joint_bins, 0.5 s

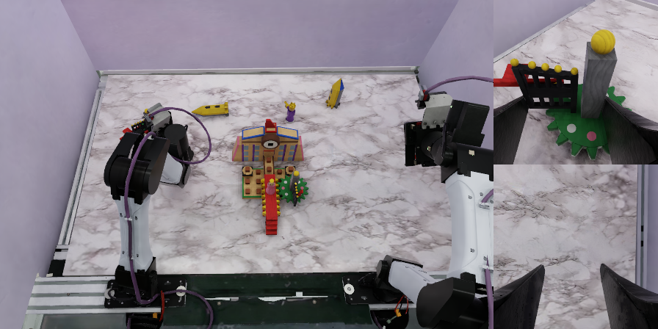R joints -14 62 65 -48 -4 -17, 280 -375 224, 70 -12 -70, 1 -99 17, 56. L joints -13 124 48 72 -59 3, 465 354 58, 68 73 -4, 72 -68 -11, 71. Camera -166 52 944, 50 -1 -87, -1 -100 0

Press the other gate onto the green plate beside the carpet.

128 128 128 128 128 128 166 128 128 129 127 128 128 88
